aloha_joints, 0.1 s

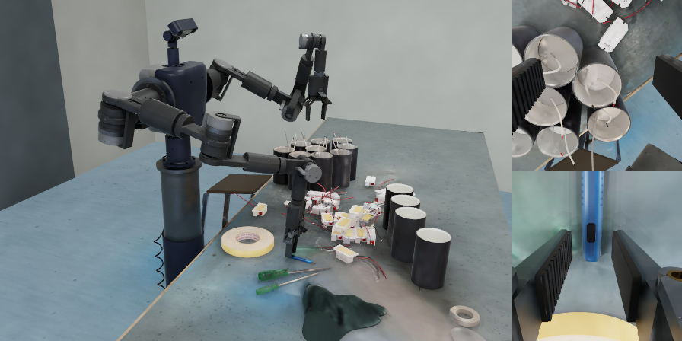R joints -14 83 -3 -45 87 81 47, 540 -195 26, -10 2 -100, -13 -99 -1, 29. L joints -151 -78 114 -103 -63 148 -18, 468 392 356, -4 -2 -100, -66 -75 4, 74. Camera 958 -1669 885, -33 88 -34, 94 35 0
[-2.644, -1.360, 1.994, -1.805, -1.095, 2.581, -0.313, 0.98, -0.246, 1.449, -0.047, -0.791, 1.524, 1.412, 0.814, 0.38]

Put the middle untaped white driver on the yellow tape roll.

[-2.644, -1.360, 1.994, -1.805, -1.095, 2.581, -0.313, 0.98, -0.199, 1.435, -0.046, -0.836, 1.532, 1.449, 0.832, 0.42]
